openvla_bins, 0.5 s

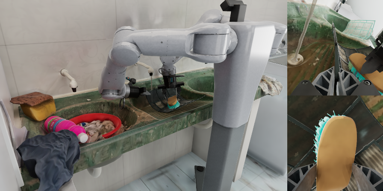R 160 23 1070, 15 92 37, -99 14 5, 47. L 31 -3 1089, 78 10 62, 63 -19 -75, 3. Camera 454, 0 -93 -38

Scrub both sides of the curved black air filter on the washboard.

152 120 151 128 128 128 38 128 128 127 128 128 128 0
